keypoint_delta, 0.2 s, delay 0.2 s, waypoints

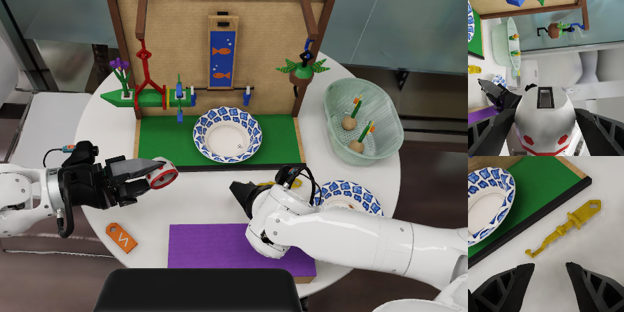R 111 770 390, 10 77 63, 86 25 -45, 29. L -91 593 337, 94 4 32, 7 -99 -7, 52. Camera 847, 5 84 54, 100 -6 0

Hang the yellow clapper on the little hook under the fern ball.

R501493542515524471493523456 L500501500497540503503457497
